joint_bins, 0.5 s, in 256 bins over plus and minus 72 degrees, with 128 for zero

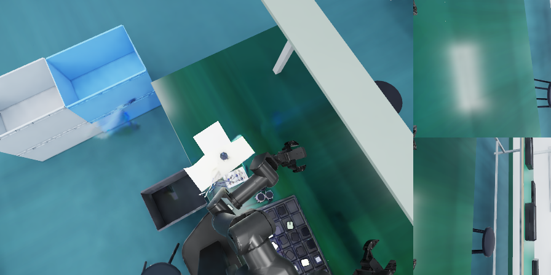R joints 0 -9 3 -90 -9 11 5, 585 -232 186, 95 13 -28, 13 -99 -2, 105. L joints 9 10 17 -117 -9 46 -37, 477 343 193, 79 -19 -59, -25 -97 -2, 105. Camera -68 382 1473, 11 21 -97, 88 -47 0

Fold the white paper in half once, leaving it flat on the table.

128 128 128 128 128 128 128 255 135 116 134 116 133 137 150 116
